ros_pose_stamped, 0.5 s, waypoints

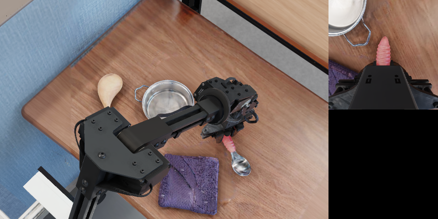R 357 -17 35, -2 4 -100, 92 -39 -3, 19. Camera 45 -156 855, 30 28 -91, 68 -74 0
pose: {position: {x: 0.3569, y: -0.0174, z: 0.0350}, orientation: {x: -0.833, y: -0.554, z: -0.003, w: 0.019}}
gripper: {position: 0.0194}

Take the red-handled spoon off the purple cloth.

pose: {position: {x: 0.3625, y: -0.0204, z: 0.0218}, orientation: {x: -0.841, y: -0.541, z: -0.012, w: 0.020}}
gripper: {position: 0.0000}
